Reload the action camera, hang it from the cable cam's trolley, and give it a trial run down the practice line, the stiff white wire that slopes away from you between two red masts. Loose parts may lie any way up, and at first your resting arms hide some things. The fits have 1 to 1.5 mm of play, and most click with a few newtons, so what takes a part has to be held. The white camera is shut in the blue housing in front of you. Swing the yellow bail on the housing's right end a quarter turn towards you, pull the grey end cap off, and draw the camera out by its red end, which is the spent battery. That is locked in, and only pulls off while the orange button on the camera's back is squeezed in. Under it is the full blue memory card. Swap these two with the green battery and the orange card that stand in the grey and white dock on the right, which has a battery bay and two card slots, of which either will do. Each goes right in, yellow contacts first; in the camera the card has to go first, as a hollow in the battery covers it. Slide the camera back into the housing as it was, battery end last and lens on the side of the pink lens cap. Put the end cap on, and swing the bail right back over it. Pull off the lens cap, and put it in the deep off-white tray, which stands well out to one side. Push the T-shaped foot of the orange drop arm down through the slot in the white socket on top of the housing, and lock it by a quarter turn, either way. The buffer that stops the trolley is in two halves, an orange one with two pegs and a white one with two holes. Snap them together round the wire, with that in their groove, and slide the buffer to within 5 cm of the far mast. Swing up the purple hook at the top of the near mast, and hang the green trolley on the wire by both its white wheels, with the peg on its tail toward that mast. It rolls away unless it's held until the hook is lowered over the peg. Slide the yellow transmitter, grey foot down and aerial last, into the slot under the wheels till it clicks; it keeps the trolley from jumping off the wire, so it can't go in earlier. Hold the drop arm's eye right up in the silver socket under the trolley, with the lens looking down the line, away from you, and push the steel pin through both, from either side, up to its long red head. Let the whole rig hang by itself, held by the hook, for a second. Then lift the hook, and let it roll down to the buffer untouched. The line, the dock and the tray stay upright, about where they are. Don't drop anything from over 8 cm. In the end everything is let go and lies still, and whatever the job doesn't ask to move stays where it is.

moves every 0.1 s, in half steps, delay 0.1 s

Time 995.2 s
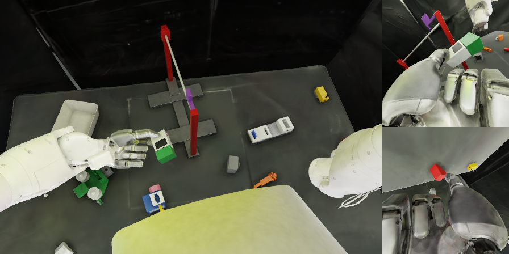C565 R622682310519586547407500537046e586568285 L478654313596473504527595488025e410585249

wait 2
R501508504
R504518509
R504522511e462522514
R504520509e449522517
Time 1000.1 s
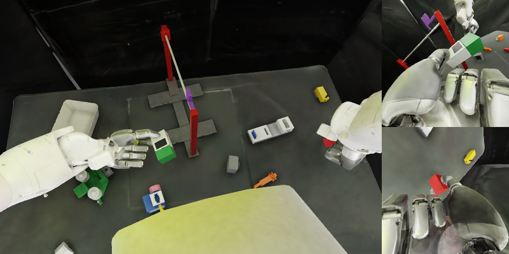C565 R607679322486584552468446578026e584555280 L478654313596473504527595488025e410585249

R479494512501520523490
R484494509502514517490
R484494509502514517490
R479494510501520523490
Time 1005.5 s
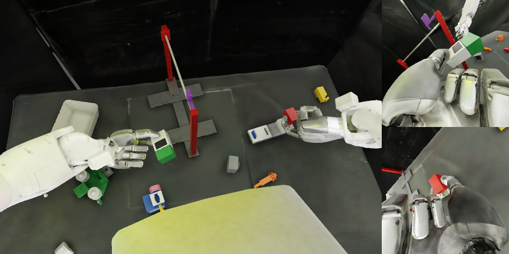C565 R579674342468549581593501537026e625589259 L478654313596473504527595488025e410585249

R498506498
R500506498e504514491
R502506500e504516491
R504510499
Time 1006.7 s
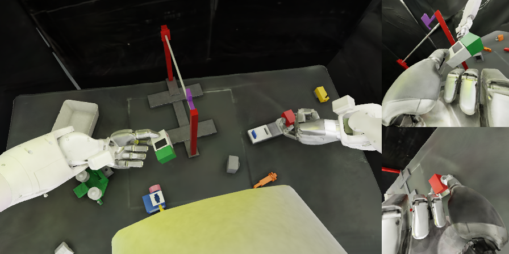C565 R579677342468549581593501537026e626594258 L478654313596473504527595488025e410585249

R500508500
R500508500
R500506500
R500506500
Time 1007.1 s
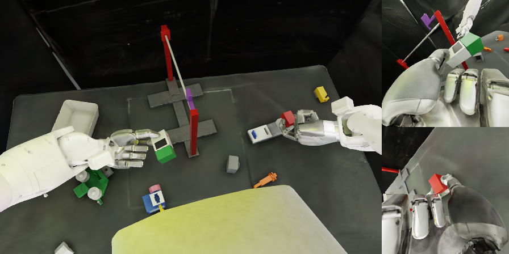C565 R579679342468549581593501537026e625595258 L478654313596473504527595488025e410585249

R500508500
R500508500e501514494
R500506500e502516492
R502510498
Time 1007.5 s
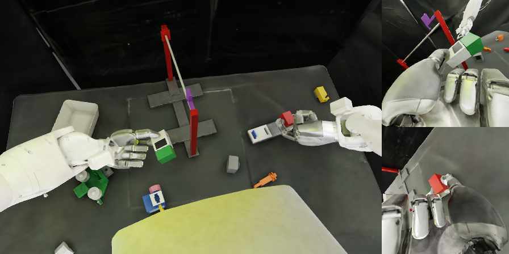C565 R578680342468549581593501537026e625596258 L478654313596473504527595488025e410585249

R502508500
R500508500
R500506500
R500506500
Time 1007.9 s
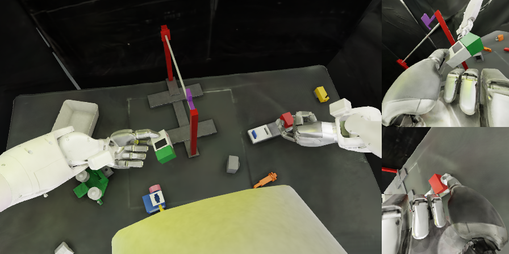C565 R579681342468549581593501537026e625598258 L478654313596473504527595488025e410585249

R500508500
R500508500
R500508500e502512492
R500506500e502514492
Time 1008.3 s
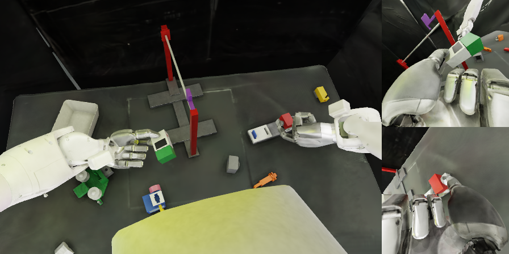C565 R578683343468549581593501537026e624599258 L478654313596473504527595488025e410585249

R503508497
R502508498
R500508500
R500508500
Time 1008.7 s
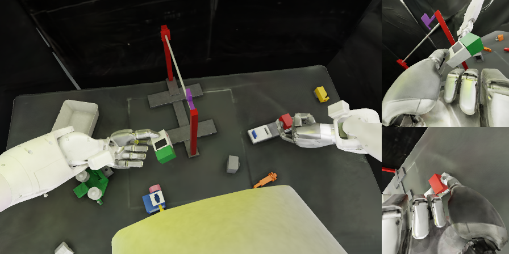C565 R579684342468549581593501537026e624600258 L478654313596473504527595488025e410585249

R500504500
hold
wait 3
R500502498500500498516
R500502498500500498516
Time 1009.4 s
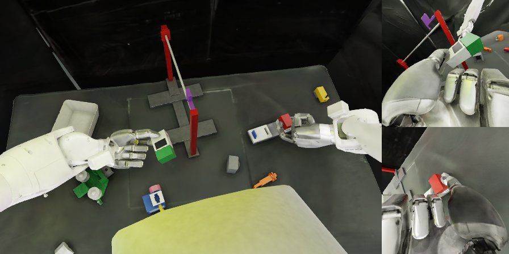C565 R579684343468549581593501536026e624601258 L478654313596473504527595488025e410585249

R500502500500500500515
hold
hold
hold
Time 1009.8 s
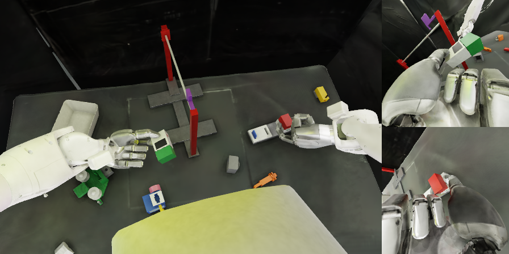C565 R579685342468549581593501536037e624601258 L478654313596473504527595488025e410585249

hold
R504494493
R505490485
R510490484
R506492489
R507464487500500498510
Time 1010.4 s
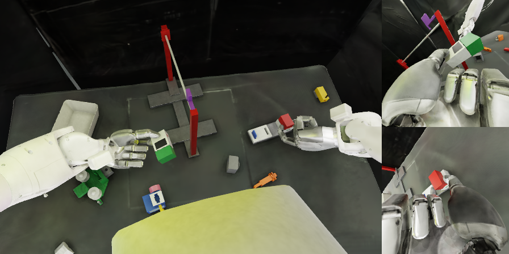C565 R580683339468549581593501537037e626599255 L478654313596473504527595488025e410585249

R508434483500500500510
R508454492500502500506
R504488501
hold
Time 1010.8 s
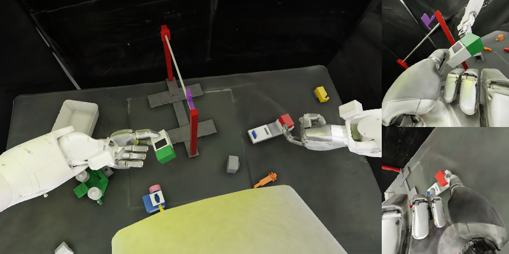C565 R581675337468550581593501536046e630595250 L478654313596473504527595488025e410585249

hold
hold
L498502500498496500490e497502495
L496510499493490503490e487506485
L490518498489482506490e475510472
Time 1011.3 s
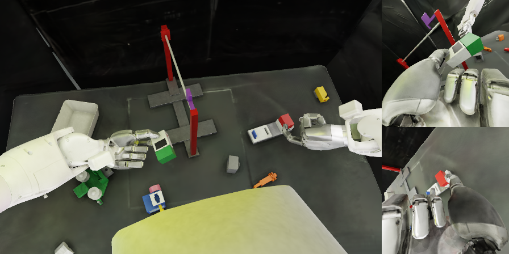C565 R581675337468550581593500536046e630595250 L478655313596473507527595488025e408585248

L485524493486476509490e466512458
L479524491485472511490e462514449
L476520489485470513490e461512442
L472516488486472515490e466510441
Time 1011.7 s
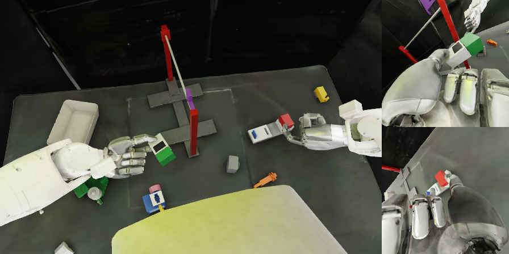C565 R581675337468550581593500536046e630595250 L475659311595482526523596482025e402588240

L470512489488476516490e471508446
L474508490491482512490e479506456
L483504492494488507490e488502473
L493500496e494500489
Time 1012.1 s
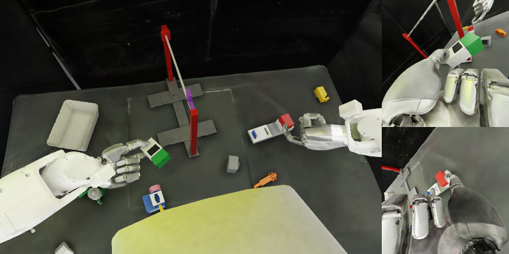C565 R581675337468550581593500536046e630595250 L470662309591494541516596478025e397589230

hold
hold
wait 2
R495500493500498500500e500498498
R484500478501492496500e504496493
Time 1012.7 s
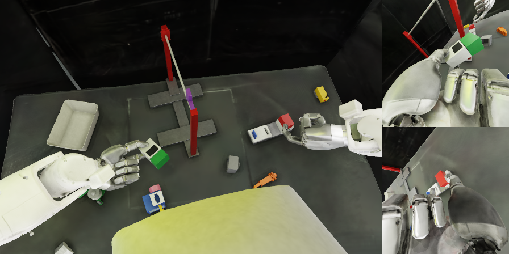C565 R580675337468550581593501536046e630595250 L470662309590495542516596477025e396589229

R470500459502482490500e507492485
R460500440503476486500e511490478
R451496424505470485500e514486472
R445490414510466484500e515484469
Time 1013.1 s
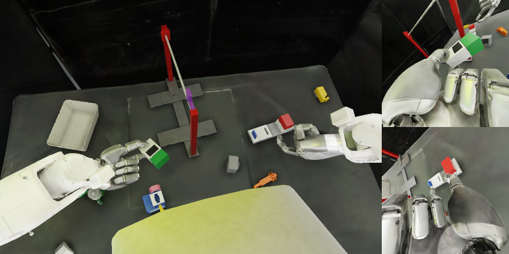C565 R573674327460551577587493550046e632593246 L470662309590495542516596477025e396589229

R442484409514464483500e516484465
R441478407516464483500e515484460
R441470407519464486500e513484460
R442466411523466489500e513486460
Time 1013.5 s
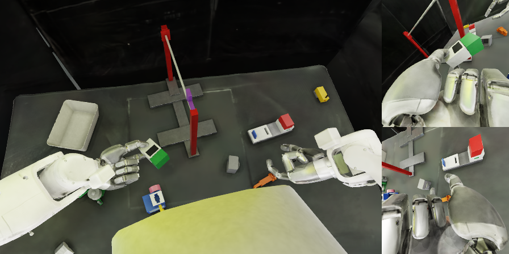C565 R559670307446548569568477569046e635590239 L470662309590495543516596477025e396589229

R445462422523470491500e510488463
R451462432522474493500e507490467
R459464444520480494500e506492471
R470472461515486495500e505496479
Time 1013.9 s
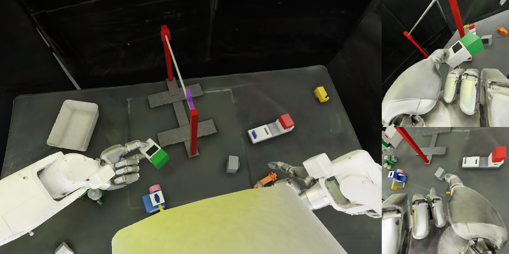C565 R548662290435541564551461577046e637587232 L470662309590495543516596477025e396589229

R484482478511492498500e503498486
R495492493e501498494
hold
hold
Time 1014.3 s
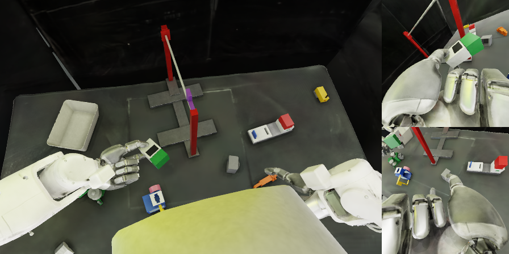C565 R545659286432538563546456577046e637587229 L470662309590495543516596477025e396589229

hold
hold
R495502503502496498500e498502508
R485504513509490498500e494508525
R468506524517480496500e490512547
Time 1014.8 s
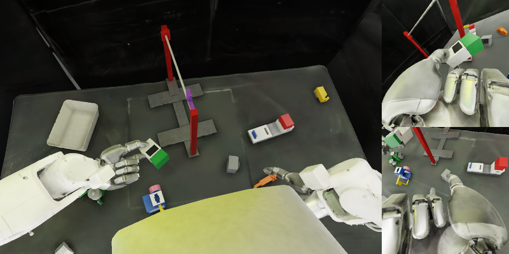C565 R544660287431537562544454577046e637587231 L470662309590495543516596477025e396589229

R450506534526470493500e481518569
R432506540534464493500e471520586
R417502543541458493500e460518596
R401498540543452493500e449518601
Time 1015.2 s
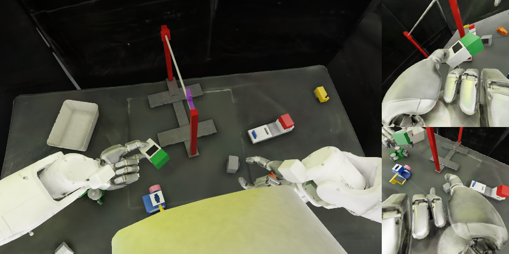C565 R532661295419528552524436573046e632590246 L470662309590495543516596477025e396589229

R390494533546448494500e436514603
R382490525548446494500e427510599
R380486515546448496500e421506589
R386484506544452497500e420502577
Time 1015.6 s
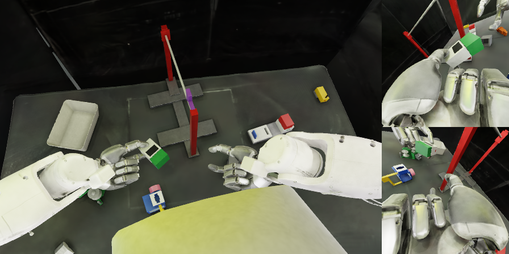C565 R510660301405519526496413550046e619593266 L470662309590495543516596477025e396589229

R396486498539456498500e425498563
R412488491533462497500e432496549
R435490490525472497500e448496534
R462494494515484499500e469498518
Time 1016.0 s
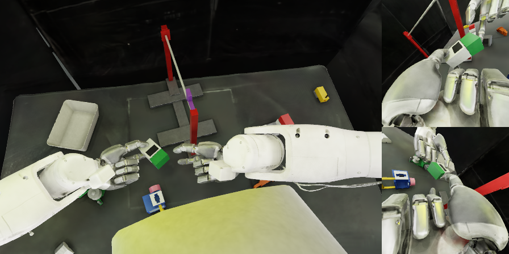C565 R490657301401517502484404521046e604593278 L470662309590495543516596477025e396589229

R486498497504494501500e489498506
hold
hold
hold
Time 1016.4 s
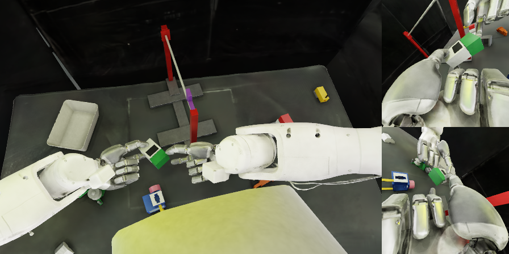C565 R487657300401517498483403516046e601593280 L470662309590495543516596477025e396589229

hold
R492500498
R486502499
R486504499
R488502499
R490502500
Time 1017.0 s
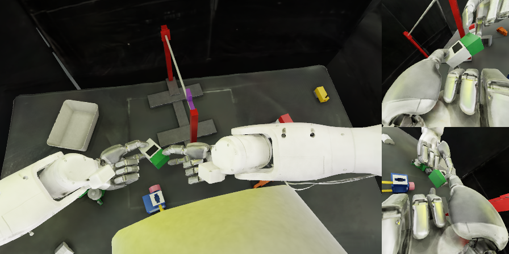C565 R484657300401517498483403517046e599593281 L470662309590495543516596477025e396589229

R492502500
R492502500
R494502501
R494502501
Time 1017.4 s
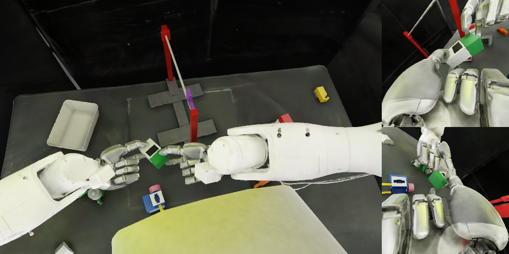C565 R482657300401517497483403517046e597594282 L470662309590495543516596477025e396589229

R494502501
R494502501
R494502501
R494502501
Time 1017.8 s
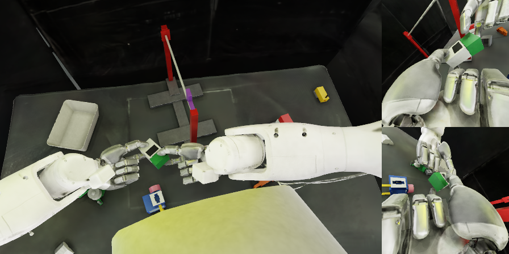C565 R481658300401517498483403517046e596594283 L470662309590495543516596477025e396589229

R494502499
R494500499
hold
R496502501500502500489
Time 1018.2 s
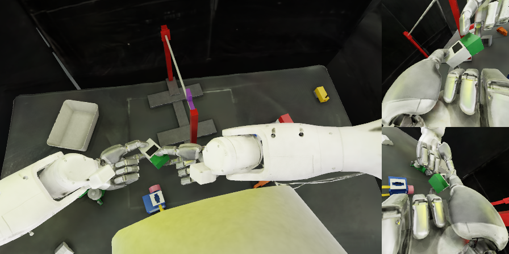C565 R480658299401517497483403517046e595595283 L470662309590495543516596477025e396589229

R494502501500502500489
R494502501500500500495
R498500502500500498465
R500500500500500500464
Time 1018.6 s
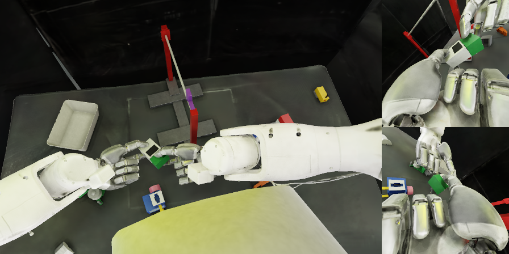C565 R479658300401517498483403517031e594595283 L470662309590495543516596477025e396589229

R500500500500500500478
R500500500500500500478e497492503
R500500500500500500478
hold
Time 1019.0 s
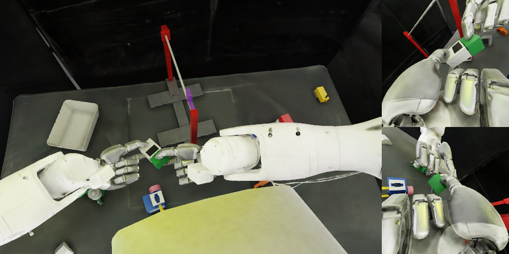C565 R479658299402517498483403517025e594594284 L469662309590495543516596477025e396589229

hold
R500502502
R497502503
hold
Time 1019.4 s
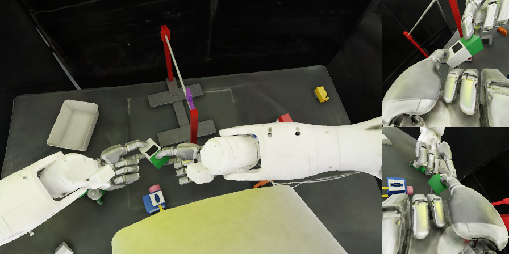C565 R479658300402517498483403517025e594594284 L469662309590495543516596477025e396589229

hold
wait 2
L500500500500502500515
L500500500500502500515
L502500500500500500514
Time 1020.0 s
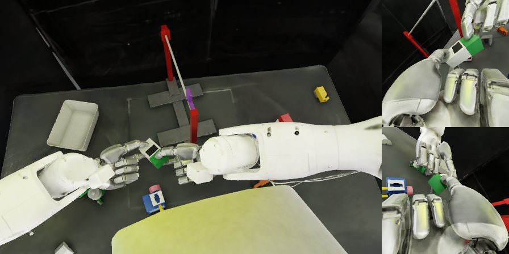C565 R479658300401517498483403517025e593594284 L469662309591495542516596477029e396589229

hold
hold
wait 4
L489502495
L478502489
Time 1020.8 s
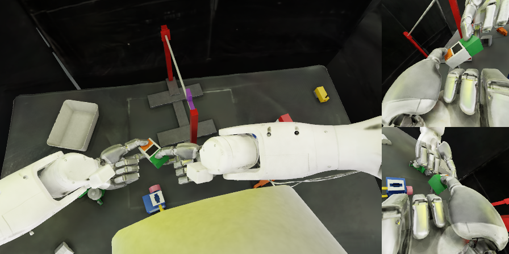C565 R479658300402517498483403517025e593594284 L469662309590495542516596477034e396589229

L472502486
L474500488
L479500491
L480502489505502503500
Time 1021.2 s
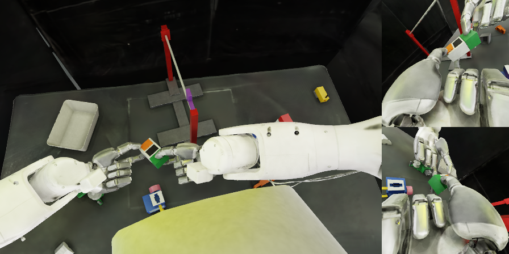C565 R479658300402517498483403517025e593594284 L464662307590495542516596477034e395588225

L477502485510506508500e496484491
L477502485512506511500e496482491
L476500487512506511500
L486502491507504506500
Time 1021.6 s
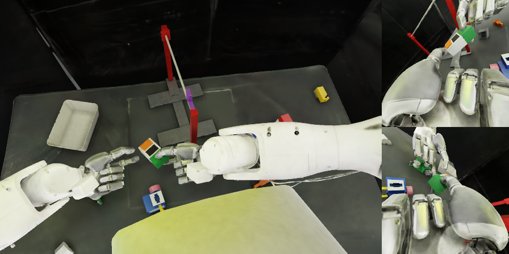C565 R479658300402517498483403517025e594594284 L459663304592498539509598484034e394586223

R511498494510492500490 L492504490510504508500
R521494490520486500490 L493508486517508514500
R522494493520488500490 L491508486517508514500
R523494491520486500490 L495508485517508514500
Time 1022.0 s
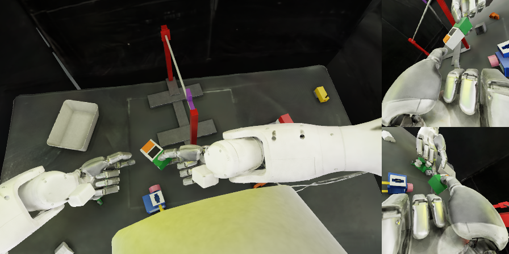C565 R481658298402517493482402507025e596592283 L457664301594502534500600493034e393586220

R525492489524484501490 L498508483519510516500
R520492494520488502490 L499508487515508514500
R518490494520486502490 L501508488517508514507
R521488490524484501490 L501510484520510519507
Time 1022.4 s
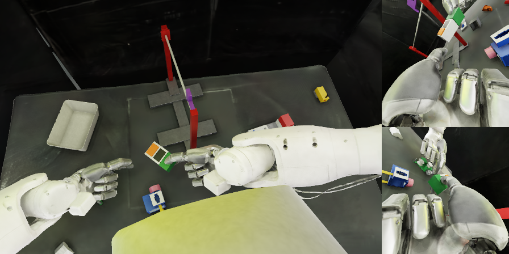C565 R486656296403518486484402489025e600589281 L457666298595508529489599506036e393586218

R518490494518488500490 L501508488515508514500
R516488493518488500490 L503506488515508514505
R519486490525484499490 L503510484520510519505
R515488495518488500490 L501506488515508514500
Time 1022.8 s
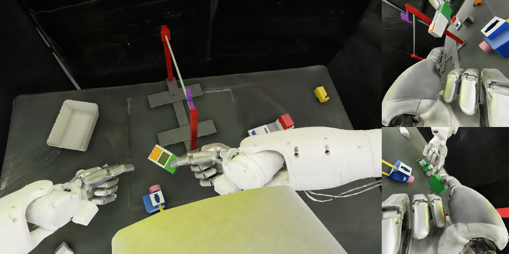C565 R489654294405520478486405472025e603585280 L458668295596517524478595520043e392586216

R515488495521486498490 L501506486515508514505
R518486492529482498490 L504510482522512519500
R518484492531482497490 L504512480526514522506
R516486491531482497490 L502512480526514522505
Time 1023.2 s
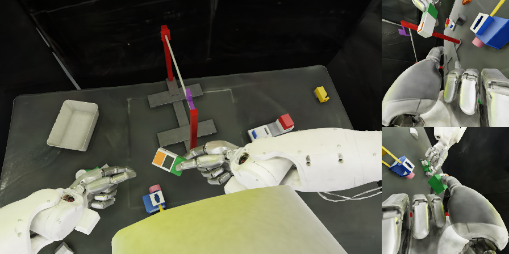C565 R493651293408526471489412454025e606581278 L458670291595526519468588536048e392586215

R516490493531480497490 L500510480524512522506
R516494493532480495490 L501510478524512522505
R514500493532482495490 L501510478526512522506
R513506495530482494490 L501510478526514522505
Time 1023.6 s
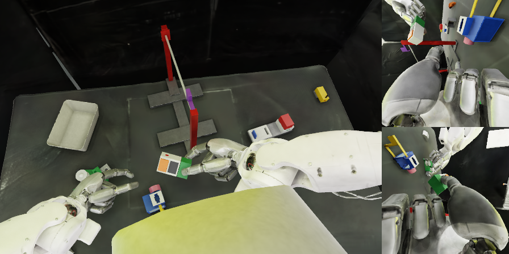C565 R497650291414537465495426433025e607577277 L458673287591539516459573555056e391586212

R511512494530482494490 L499510477526514522506
R509516496532480495490 L499510477526512522505
R507522495530482494490 L499510477522512519500
R507526497528484496490 L498508479520512519500
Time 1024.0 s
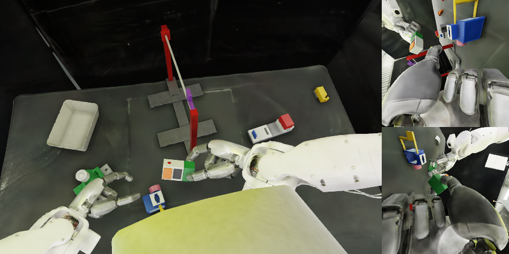C565 R499653290421548463503443418025e606574277 L458675282585551516455553572062e391586210

R505520497519488498490 L497506485515508514500
R505520497515490497490 L498504489512506511500
R504524499519490498490 L499506487514506511500
R502528498519488498490 L499506485515508514500
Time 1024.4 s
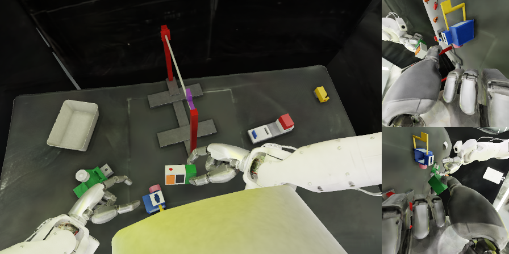C565 R500658289425556464510456411025e603574279 L458676279580557517455539580063e391587209

R502522498513492499490 L499506487510506510500
R502522498513494499490 L498506491508504508500
R502526498515492499490 L500506490510506508500
R500528498515490499490 L501506488512506509500
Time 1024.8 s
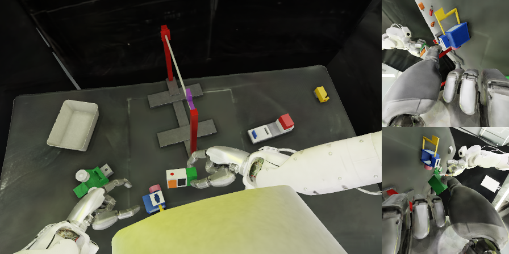C565 R501663289428560466516466407025e600576281 L457677277576562519456528585063e391587209

R500528498513492499490 L498506489512506511500
R500522498511494498490 L500506492508504508500
R500522498510494500490 L501506494507504506500
R500526498510492500490 L502508492507504508500
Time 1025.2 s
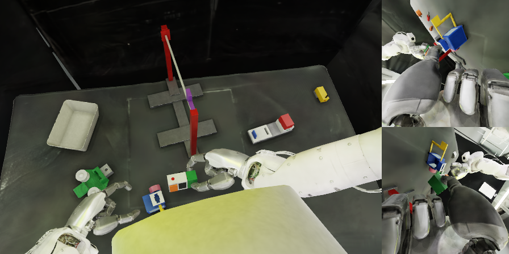C565 R501668289430564467521474406025e596578283 L457679275573565521458519589063e391587210

R498530498510492500490 L502508492508504508500
R498528498512494501490 L502508490508504508500
R500528498512494501490 L502508490508506508500
R500526498510494500490e502528500 L502508492507504508500
